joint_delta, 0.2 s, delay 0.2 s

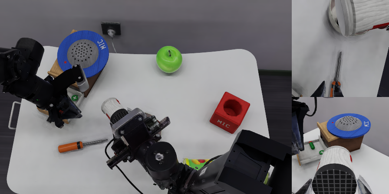R joints 59 114 33 67 23 -2, 290 42 147, 79 56 -25, 60 -79 10, 48. L joints -8 107 69 -49 36 56, 320 157 123, -9 -59 -80, -88 -33 34, 8. Camera 7 0 865, 43 -2 -90, 0 -100 2

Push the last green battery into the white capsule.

R500500500500500500490 L506524541489388654507
